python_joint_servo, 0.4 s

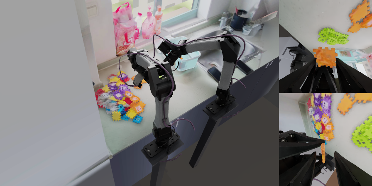R joints 29 98 70 -35 -36 43, 301 47 168, 5 69 -72, -8 -72 -69, 44. L joints -13 100 80 -64 34 -100, 309 63 170, -5 -56 -82, 100 -7 0, 47. Camera -376 655 1093, 52 -38 -76, -58 -81 1
right.servo_j([0.499, 1.704, 1.219, -0.604, -0.623, 0.759])
right.gripper.move(0.044)
left.servo_j([-0.223, 1.751, 1.393, -1.116, 0.598, -1.749])
left.gripper.move(0.047)

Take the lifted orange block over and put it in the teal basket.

right.servo_j([0.503, 1.707, 1.229, -0.610, -0.620, 0.767])
right.gripper.move(0.000)
left.gripper.move(0.001)
